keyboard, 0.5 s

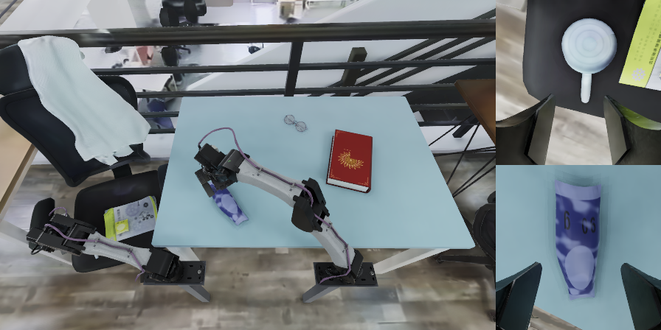R -108 853 469, -27 88 40, 82 -1 57, 87. L -777 1174 348, -23 88 43, 87 -2 49, 53. Camera 974, -1 84 55, 100 1 0

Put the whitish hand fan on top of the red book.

R> d6 f53 s13 L> d12 f47 s8 e1 x1
